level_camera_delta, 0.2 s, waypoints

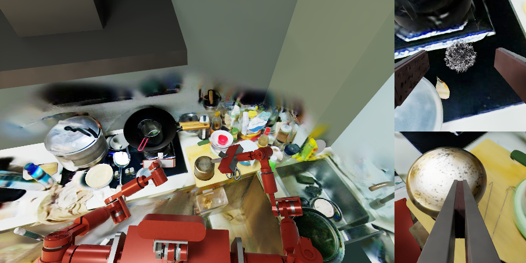R 99 994 622, -63 71 33, 47 0 88, 0. L -203 1051 655, -2 81 59, 100 0 5, 68. Camera 1135, 0 76 65, 100 0 0

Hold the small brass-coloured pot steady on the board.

R498504500500500500500 L498510507500500500499
